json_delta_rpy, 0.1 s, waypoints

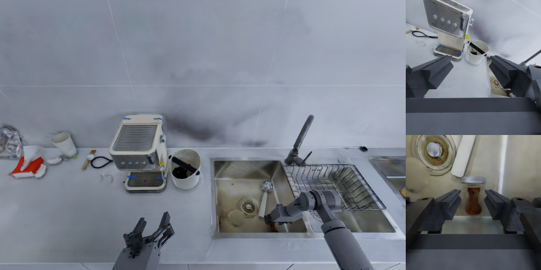R 496 -338 66, 21 1 -98, 0 -100 -1, 44. L 363 146 408, 91 -6 -40, 7 -95 31, 66. Base. Camera 105 2 992, 73 0 -68, 0 -100 0

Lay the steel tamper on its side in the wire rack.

{"right": {"position": {"x": -11.0, "y": -3.0, "z": -39.1}, "rotation": {"roll": 0.2, "pitch": 0.0, "yaw": 0.0}, "grip": 0.62}, "left": {"position": {"x": -0.4, "y": -0.3, "z": -0.1}, "rotation": {"roll": 0.4, "pitch": 0.3, "yaw": -0.1}}}
